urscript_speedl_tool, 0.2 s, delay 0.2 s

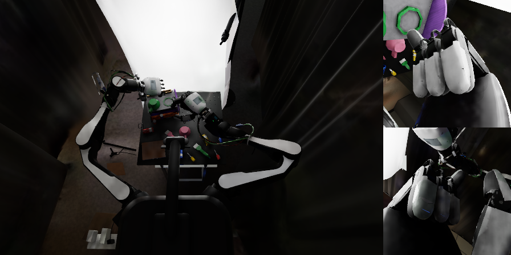R -85 857 534, -96 22 -19, 28 55 -78, 32, tips 36 99 70, 38 43 76, 23 74 6, 39 72 -7, 54 70 -19. L -219 966 695, 6 97 -23, 96 0 27, 59, tips 33 -116 76, 35 -32 80, 19 -74 13, 34 -73 -1, 48 -73 -14. Camera 1163, -1 89 46, 100 1 0

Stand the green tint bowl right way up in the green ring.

speedl(in_tool([0.000, 0.000, 0.000, 0.00, 0.00, 0.00]), a=5) # right
rq_move(151) # right
set_thumb([0.000, 0.000, 0.000]) # right
set_index([0.000, 0.000, 0.000]) # right
set_middle([0.000, 0.000, 0.000]) # right
set_ring([0.000, 0.000, 0.000]) # right
set_little([0.000, 0.000, 0.000]) # right
speedl(in_tool([0.001, -0.017, 0.001, -0.03, -0.06, 0.02]), a=5) # left
rq_move(78) # left
set_thumb([0.000, 0.000, 0.000]) # left
set_index([0.000, 0.000, 0.000]) # left
set_middle([0.000, 0.000, 0.000]) # left
set_ring([0.000, 0.000, 0.000]) # left
set_little([0.000, 0.000, 0.000]) # left
